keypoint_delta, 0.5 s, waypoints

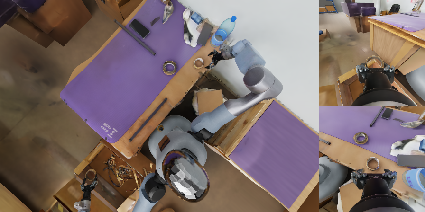R 370 1030 434, -39 91 11, 28 0 96, 103. L -565 1166 -483, -16 70 70, 97 -1 24, 87. Camera 1739, 0 100 8, 100 0 0

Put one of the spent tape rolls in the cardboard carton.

R500500500499500496501500504 L499499500494501498503500500
